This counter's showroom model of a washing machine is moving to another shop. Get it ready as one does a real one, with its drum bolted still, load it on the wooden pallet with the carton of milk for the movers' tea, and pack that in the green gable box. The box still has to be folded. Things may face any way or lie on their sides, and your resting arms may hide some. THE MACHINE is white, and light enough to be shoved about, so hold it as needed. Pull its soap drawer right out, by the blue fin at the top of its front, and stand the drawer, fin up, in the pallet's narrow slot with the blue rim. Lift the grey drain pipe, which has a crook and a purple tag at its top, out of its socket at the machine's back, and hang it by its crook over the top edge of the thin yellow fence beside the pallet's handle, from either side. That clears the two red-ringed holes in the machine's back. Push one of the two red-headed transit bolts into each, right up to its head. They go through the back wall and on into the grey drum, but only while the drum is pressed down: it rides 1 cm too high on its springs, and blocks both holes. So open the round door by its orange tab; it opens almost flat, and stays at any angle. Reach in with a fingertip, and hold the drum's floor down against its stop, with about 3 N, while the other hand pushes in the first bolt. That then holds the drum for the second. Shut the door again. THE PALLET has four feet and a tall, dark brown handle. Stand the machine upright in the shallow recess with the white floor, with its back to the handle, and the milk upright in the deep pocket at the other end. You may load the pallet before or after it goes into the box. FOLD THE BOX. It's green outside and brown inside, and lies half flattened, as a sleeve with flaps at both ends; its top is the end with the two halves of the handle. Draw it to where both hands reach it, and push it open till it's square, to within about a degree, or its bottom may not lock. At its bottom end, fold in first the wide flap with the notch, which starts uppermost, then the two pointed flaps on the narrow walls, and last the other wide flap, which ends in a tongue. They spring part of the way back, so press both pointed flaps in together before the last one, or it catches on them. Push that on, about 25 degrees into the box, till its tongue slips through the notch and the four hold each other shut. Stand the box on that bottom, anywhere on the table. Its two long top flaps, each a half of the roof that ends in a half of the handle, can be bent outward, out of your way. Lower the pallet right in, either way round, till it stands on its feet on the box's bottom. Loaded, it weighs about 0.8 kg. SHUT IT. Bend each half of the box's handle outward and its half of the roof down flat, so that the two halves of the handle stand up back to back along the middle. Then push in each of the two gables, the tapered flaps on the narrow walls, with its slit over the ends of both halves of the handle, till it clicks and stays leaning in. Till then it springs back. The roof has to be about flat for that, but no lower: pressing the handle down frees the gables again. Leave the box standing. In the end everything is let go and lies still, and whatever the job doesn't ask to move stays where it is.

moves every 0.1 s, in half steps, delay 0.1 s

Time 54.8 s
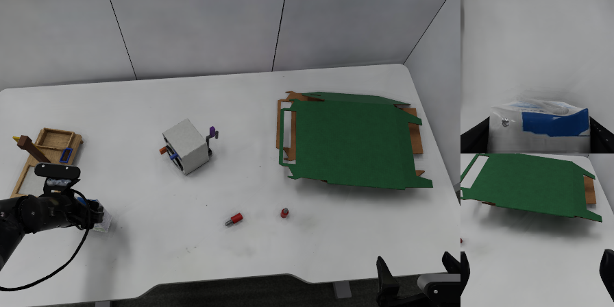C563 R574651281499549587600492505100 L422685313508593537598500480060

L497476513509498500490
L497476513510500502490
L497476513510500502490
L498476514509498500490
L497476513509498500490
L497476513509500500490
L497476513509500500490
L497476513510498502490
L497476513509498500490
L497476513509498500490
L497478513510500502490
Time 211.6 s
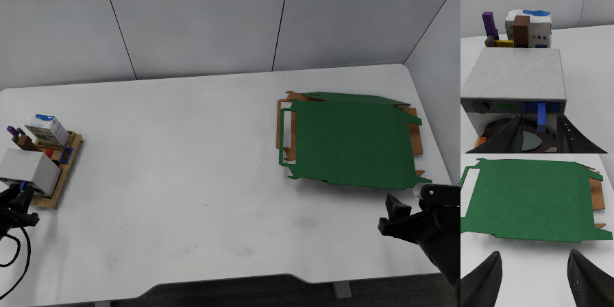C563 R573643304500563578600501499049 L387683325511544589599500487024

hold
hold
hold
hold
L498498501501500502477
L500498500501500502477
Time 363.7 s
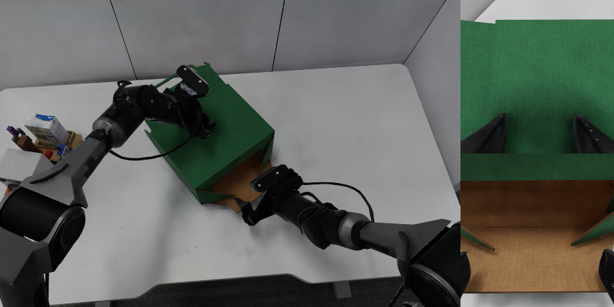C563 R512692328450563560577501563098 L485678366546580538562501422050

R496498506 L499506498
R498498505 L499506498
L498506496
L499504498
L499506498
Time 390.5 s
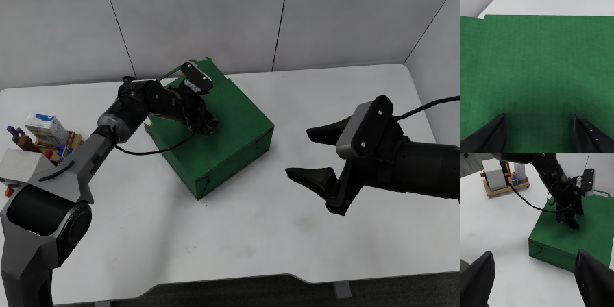C563 R523608307425552541549501587061 L486678368545582536562501422050

L500490504
L500490504
L500490504
L500490504
L500490504
L500492504
L500492504
L500492504
L500492504
L500492504
L500492504
L500492504
L500494504
L499494503
L499496503
L499496503
L499496503
L499496503
L499496503
L499496503
L499496503
L499496503
L501496502
L499478503
L499460503
L476456514
L453464526499500498500
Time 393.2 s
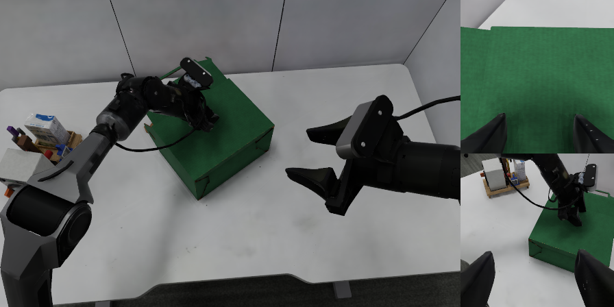C563 R523608307425552541549501587061 L487674369546581538562501422050

L418486546500500496492
L392508562498502492492
L384526568500504491486
L383536566499504489490
L395532558504506489490
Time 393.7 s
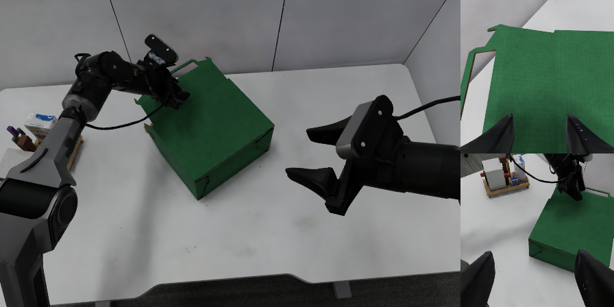C563 R523608307425552541549501587061 L466670383550576541563500423034

L403526552505506488494
L427522537506506490500
L446520525504506491500
L474516511500506496500
L493514499
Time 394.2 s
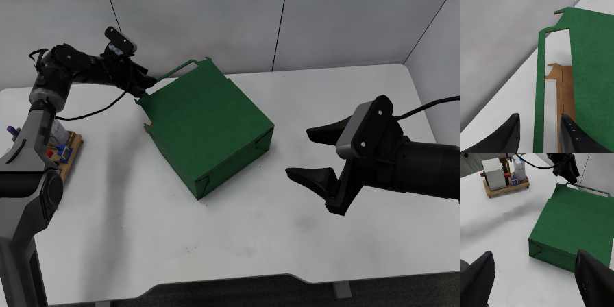C563 R523608307425552541549501587061 L450673391555571545563500422029

L502514495
L504514494
L504514494
L502514495
L502514495
L504512494
L504514494
L502514495
L502514495
L502514495
L502514495
L514524502495502494500
L523530511494502492500
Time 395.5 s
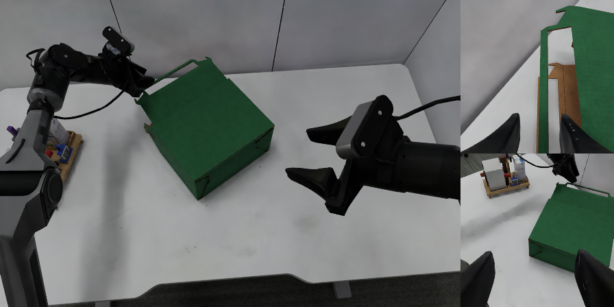C563 R523608307425552541549501587061 L450673392556570544562500422029

L523528511495500494500
L524526508495500496500
L526520507
L522516509
L517512507
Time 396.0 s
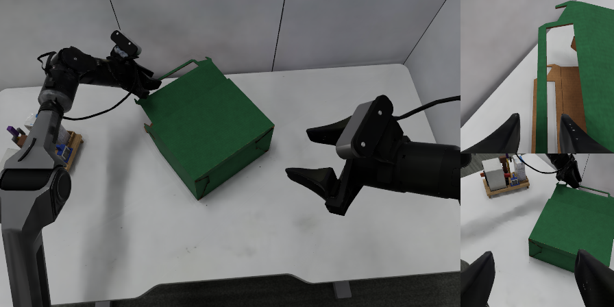C563 R523608307425552541549501587061 L454678394558570542561496421029

L514512506
L513512509
L514514511
L516516510
L513514507
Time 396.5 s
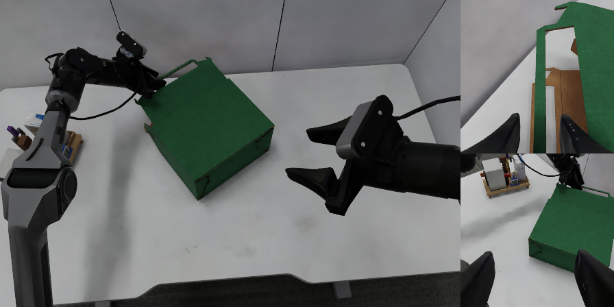C563 R523608307425552541549501587061 L456680395559569542561495421029

L509510504
L504506503
L502504504
L502504504
L504504503
L503504501
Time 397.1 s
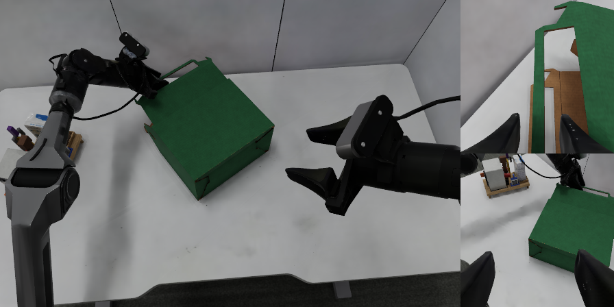C563 R523608307425552541549501587061 L457681395559569541561495421029

L501504502
L503506501
L503504501
L503504501
L503506501
L503506501
L503506501
L503508501
L503510501
L503510501500500500471
L502510499497500499471
L502510499497500499486
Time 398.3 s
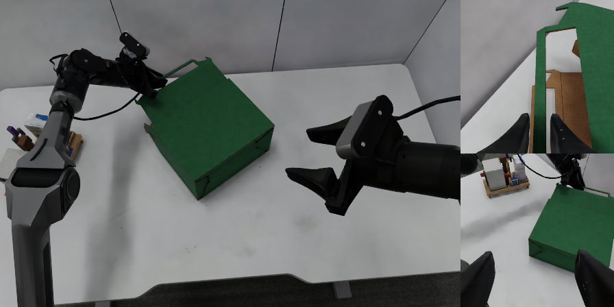C563 R523608307425552541549501587061 L457681396559569542562495421012

L502510499497500499492
L502508499498500501492
L502506499500500500492
L502506499
L502506499
L502506499
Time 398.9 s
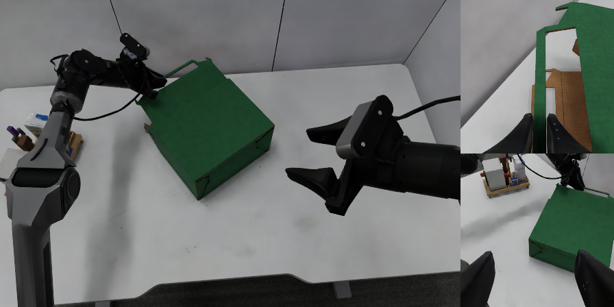C563 R523608307425552541549501587061 L457682396559569542562495422009

L502506499
hold
hold
L501490497508500507492
L502478495515500512492
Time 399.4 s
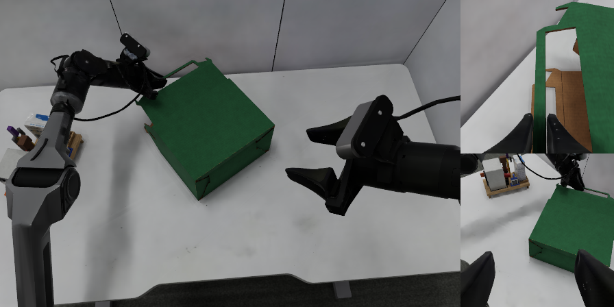C563 R523608307425552541549501587061 L457682396559569542562495422009

L501460493527498522492
L500442491535500529492
L501422484542498535492
L501408475545498535492
L499400467545496535492
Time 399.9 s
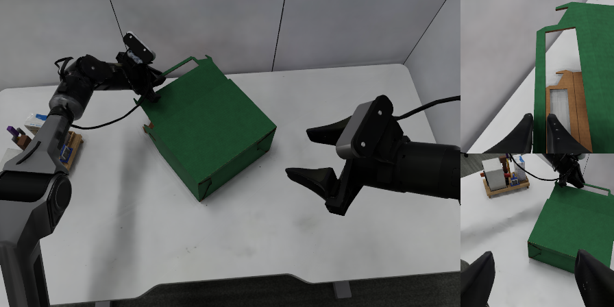C563 R523608307425552541549501587061 L457675393547569556562519424009

L499394462542494535492
L497394454539492532492
L497398445535490529492
L498404438532490524492
L499406436529488521492
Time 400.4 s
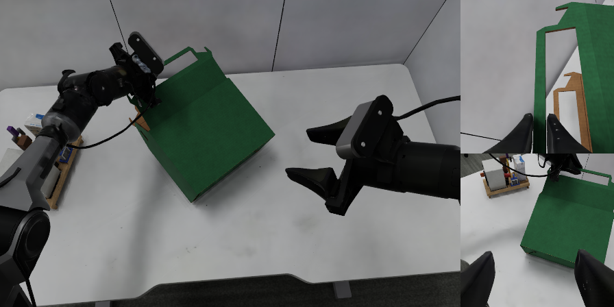C563 R523608307425552541549501587061 L458654382528560575555554436009

L499410431525488519492
L500412428523488515492
L500418421520488512492
L500424417517486512492
L501434410513484509492
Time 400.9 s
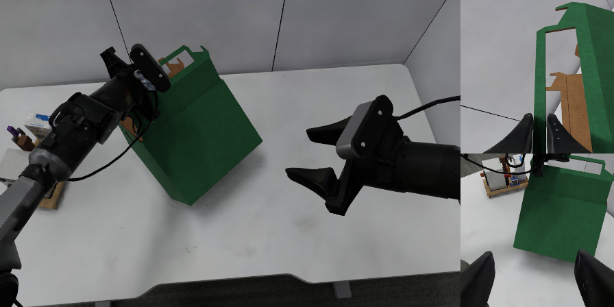C563 R523608307425552541549501587061 L459638367516552584552568448009

L500440408511484508492
L499454411509484504492
L499466413507484501492
L497478432504486500492
L494482449504488498492
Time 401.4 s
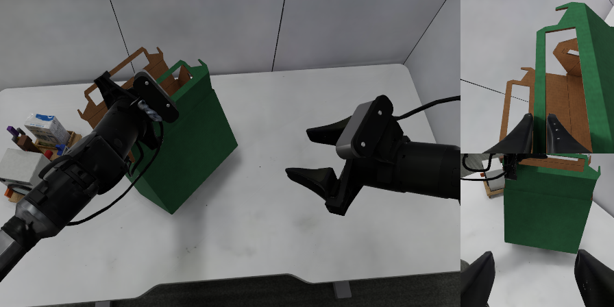C563 R523608307425552541549501587061 L461631348505550587553572455009

L493484472504492498492
L493484486504496498492
L494484496
L493484499
L493486499
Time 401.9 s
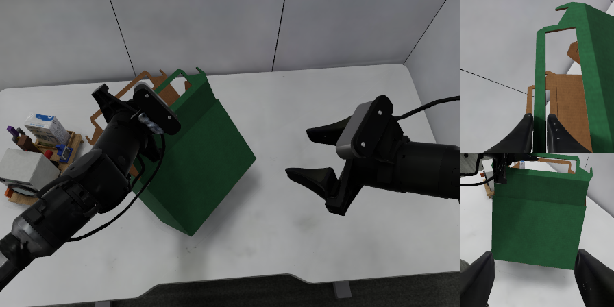C563 R523608307425552541549501587061 L460631345503550587554572456009

L493486499
L493486499
L493486499
L493486499
L495488498
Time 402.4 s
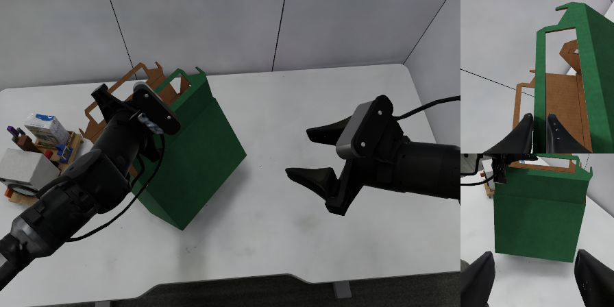C563 R523608307425552541549501587061 L460631345504550587554572457009

L496492500
L498494501
L498496501
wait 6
L504510498
L507522496
L512536492
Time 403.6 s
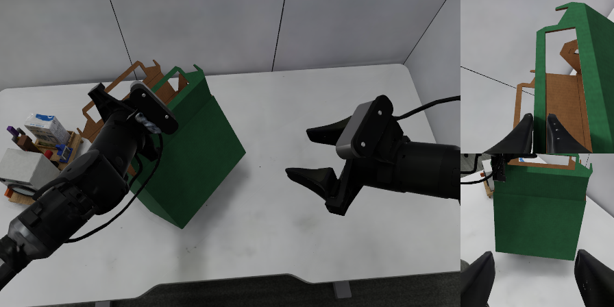C563 R523608307425552541549501587061 L459630345502548587555573458009

L517544489
L523542488
L528538488
L537526481
L547520474
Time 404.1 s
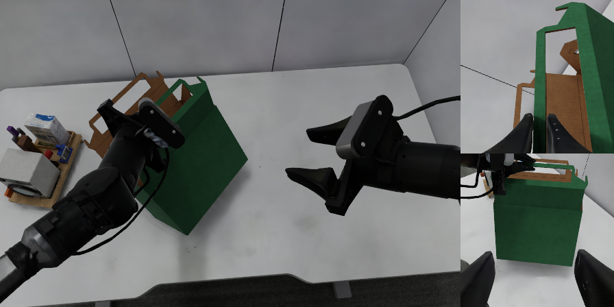C563 R523608307425552541549501587061 L462636342502548588555573459009

L551520467
L548522467
L546524467
L546524467
L547528469
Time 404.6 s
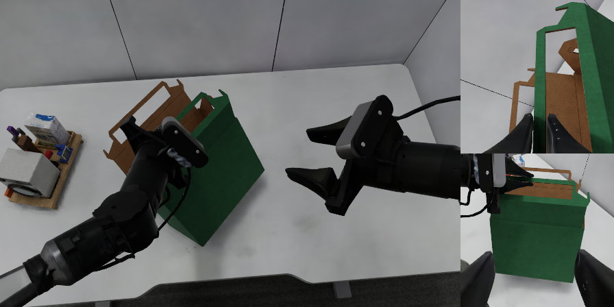C563 R523608307425552541549501587061 L472637335505547588555573459009

L547532469496496502492
L547534469496496500492
L545534470
L542534472496498500492
L538532474
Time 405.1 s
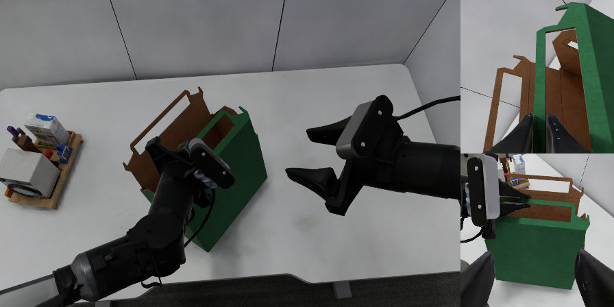C563 R523608307425552541549501587061 L482641328505548588556571458009

L530528480
L522524486496498502492
L512518494
L506514499
L504512500
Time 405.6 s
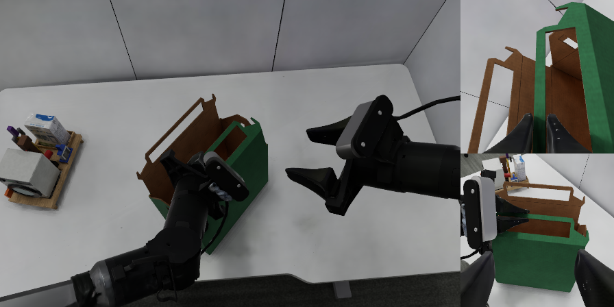C563 R523608307425552541549501587061 L486644324506549587557570457009

L504512498
L504512498
L504512500
L504512500
L504512498
L504512498
L504512500
L504512500
L502512499
L502512499
L509514495500498504492
L513516491501498506492
L519518488503498510492
L522518486504498512492
L522518486504498512492
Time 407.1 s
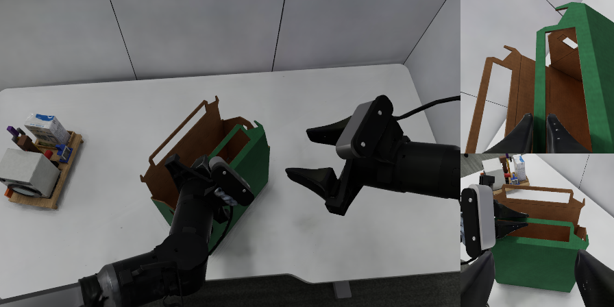C563 R523608307425552541549501587061 L488645323505548588556571458009

L520516487505498511492
L515514490505498511492
L510512493503498510492
L505510497502498508492
L504508498501498506492
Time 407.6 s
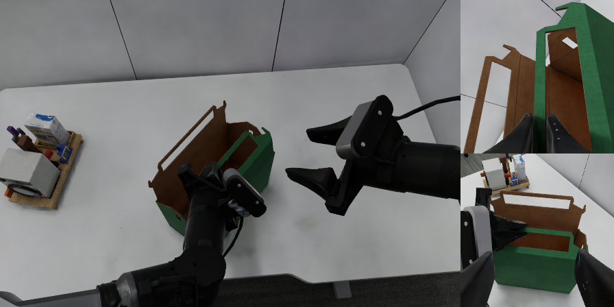C563 R523608307425552541549501587061 L492646320503545589553575460009

L502510499500498504518
L502510499500498504518
L503510501500500504513
L503510501
L502510499
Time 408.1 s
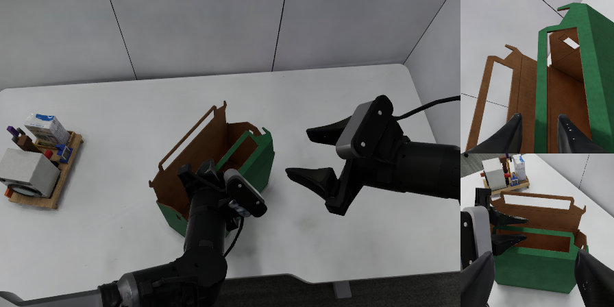C563 R523608307425552541549501587061 L492646320503545589553575461026

L502510499
L502510499
L502510499
L502512499
L502512499
L502510499
L502510499
L502510499
L502510499
L502510499
L502510499
L500506500
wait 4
R515500490504504498500 L503504501490496494500
R531500477506508499500 L504506500481494485500
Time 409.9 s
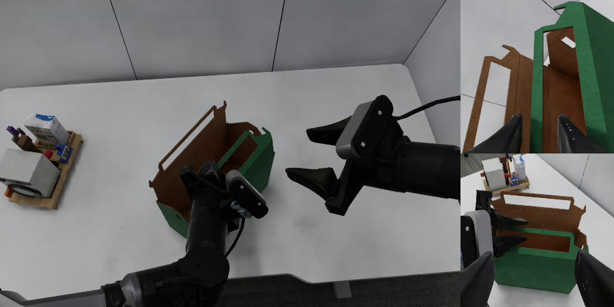C563 R523608307426552541549501587061 L492647320502545589552576460026

R545500466510514497500 L507506501469492473500
R554496457513516498500 L511506499460492464500
R547496460513514498500 L519498493459496454500
R538498469510512497500 L526488485460500448500
R520498481506506499500 L535478476463502445500
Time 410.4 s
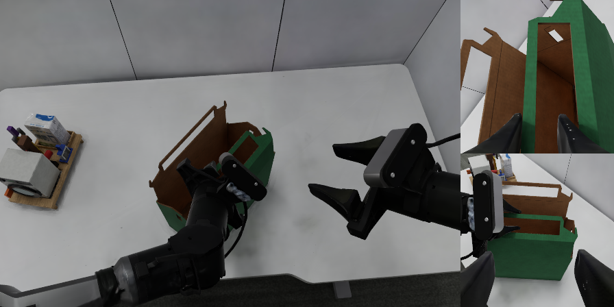C563 R531608301430551551557496582061 L493649320506563577566555449026

R510496488 L542472472463504445500
R504496494 L550470466466504446500
R502496495 L554468461467502447500
R502496495 L558472459475502455500
R502496495 L558474459480502461500
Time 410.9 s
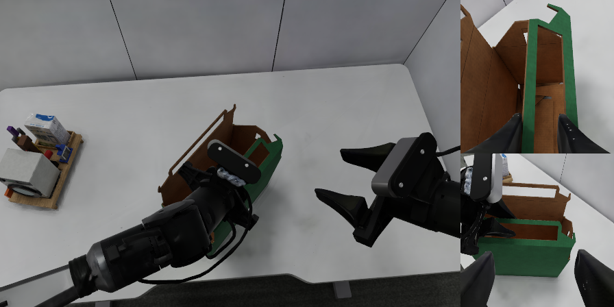C563 R533609300431551552558495581061 L502648313530576558579514441026

R502496495 L559482461488502472500
R502494495 L561486460495500480500
R502494495 L557496462498500487500
R502496495 L551506467498500492500
R502496495 L538508478
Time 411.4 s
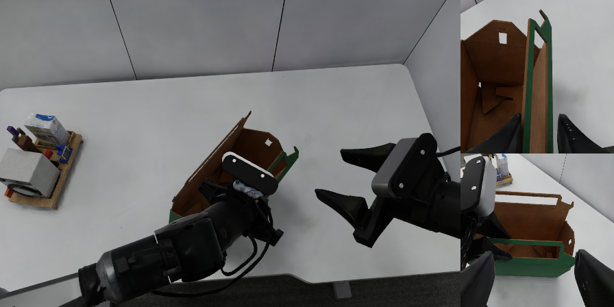C563 R533609300431550552558495581061 L512647305537575554580503440026

R502496495 L529506486
R503496496 L510488497
R501496497 L495470507
R501498497 L483450515
L476434519
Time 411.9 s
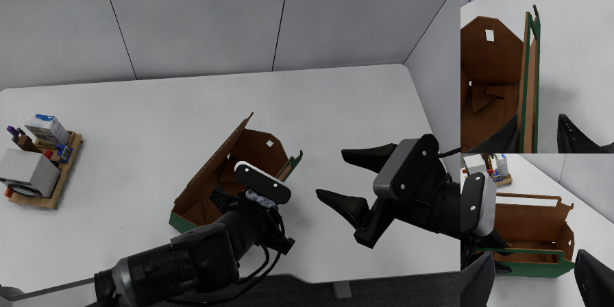C563 R533608299431550553558494581061 L515648303537576554580504440026

L478434518502500495500
L481440512501500493500
L489460505501500493500
L495472503501502493500
L498478501501500493500
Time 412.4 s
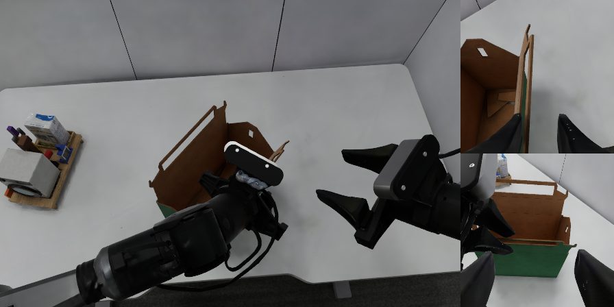C563 R533608299431550553558494581061 L511640306537576554580504440026

L500480500501500493500
L500480500501500493500
L498480501501500493500
L498480501501500493500
L498480501501500493500
L498482501501500493500
L498482501501500493500
L498482501501500493500
L498480501501500493500
L498482501501500493500
L500484500501500493500
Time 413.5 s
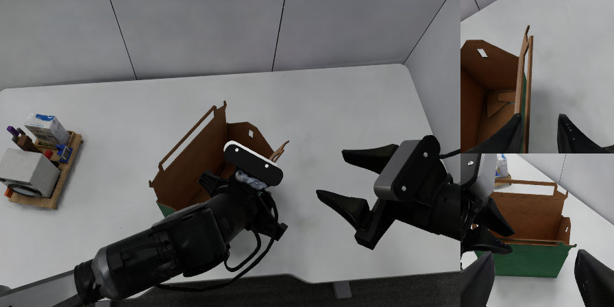C563 R533608299431550553558494581061 L511639306537576554580504440026

L500486500
L500488500
L501488502
L501488502
L503490501
L503490501
L503490501
L503488501
L503490501
L503490501
L503488501
L503490501
L487476514495504489500
L472464528492508484500
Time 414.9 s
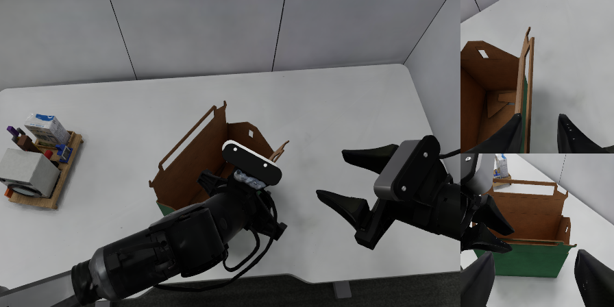C563 R533608299431550553558494581061 L511639307537576554580503440026

L454452546489510474500
L445442555490510467500
L441454561493508463505
L440472562493506463505
L436486568498500461507
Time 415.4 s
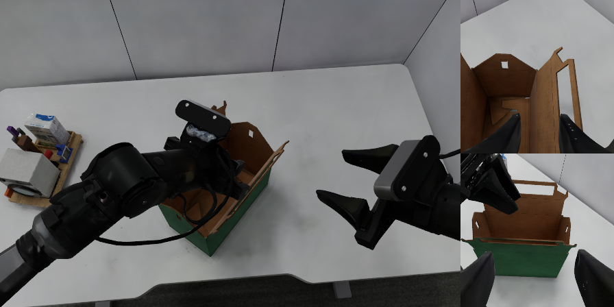C563 R533608299431550553558494581061 L498632319553572545576483437030

L433490575501494457505
L431502576504490460500
L429512576507486465500
L441512561507486474500
L455510548508486480500
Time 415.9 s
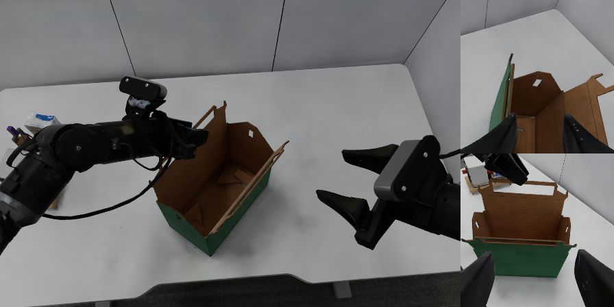C563 R533608299431550553558494581061 L483635334566559548574464442034

L475502526505490488500
L488498515505494493500
L495494507503496496500
L496494505
L496494505
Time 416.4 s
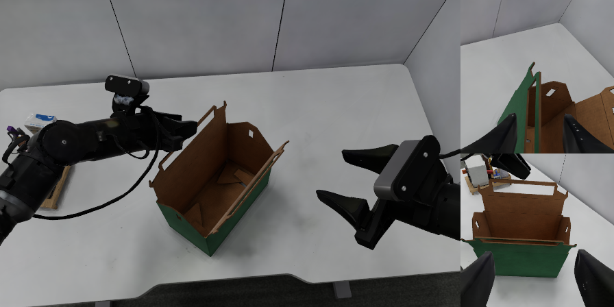C563 R533608299431550553558494581061 L481636336567555550573462443034

L496494505
L497494504
L496494505
L496494505
L496494505
L496496505
L496496505
L496494505
L502510499504496498500
L507524496505496502500
L508534494506498504500
L512534489508498503500
L508520494507498501500
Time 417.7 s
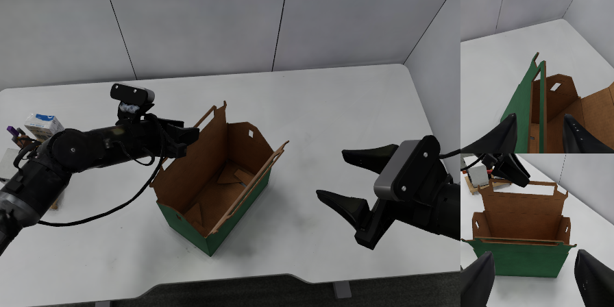C563 R533608299431550553558494581061 L482642335565556551575465443034

L504504498506498499500
L501492502505496497500
L500490500
L500492500
L498492501
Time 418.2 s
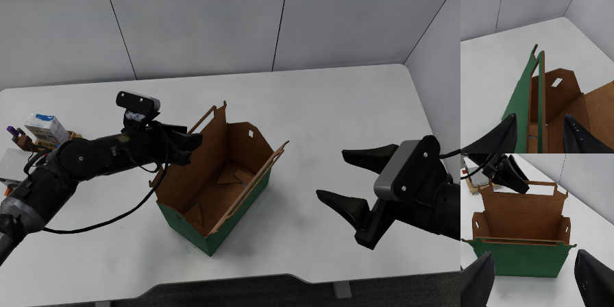C563 R533608299431550553558494581061 L483643335565556552575467443034

L498494501
L500492500
L500494500
L500494500
L498492501
L498492501
L498494501
L498494501
L498492501501498497466
L498494501501498497466
L498494501501498497481
L498492501
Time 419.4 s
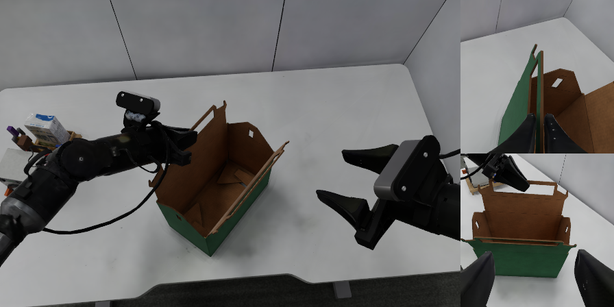C563 R533608299431550553558494581061 L483643335565556552575467443005

L498494501
L498492501
L498494501
L498494501
L498492501
L498492501
L498494501
L498494501
L498494501
L498492501
L498492501
L498494501
L498494501
L498494501
L498494501
L485496510499498494496
L472500521495498491496
L456506533487498480496
L449514541479500472496
L450524543473502464496
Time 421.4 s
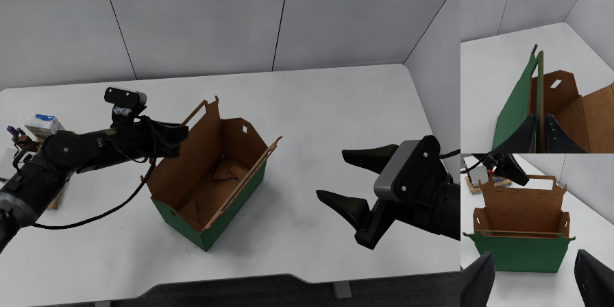C563 R533608299431550553558494581061 L478643338568553551573459445005

L454532541470504459496
L459538534470504459500
L467540528471506461500
L477538521478504471500
L486536516482504478500
